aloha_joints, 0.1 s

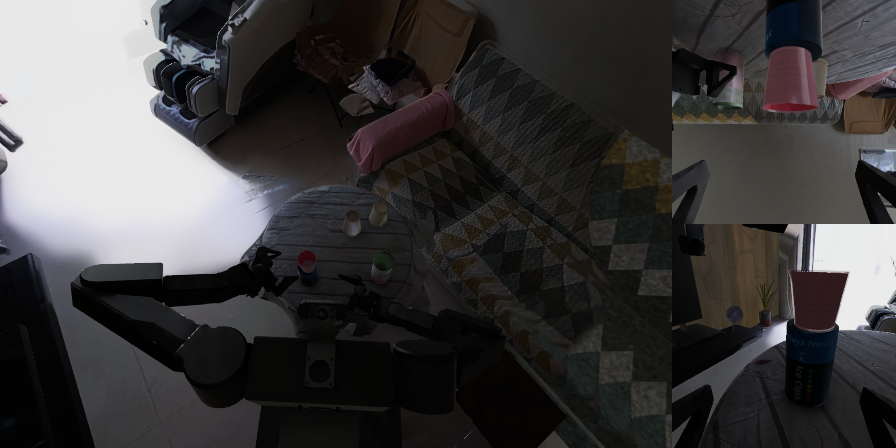R joints -26 38 78 -94 -33 5 -25, 315 -9 98, 38 93 1, 93 -38 1, 99. L joints 74 -64 -113 131 -112 -22 9, 336 141 228, 52 -66 -54, 78 63 -1, 99. Camera -105 -36 1234, 51 3 -86, 4 -100 0
[1.296, -1.125, -1.972, 2.295, -1.956, -0.381, 0.159, 0.99, -0.446, 0.665, 1.366, -1.637, -0.575, 0.087, -0.438, 0.99]

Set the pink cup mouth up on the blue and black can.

done
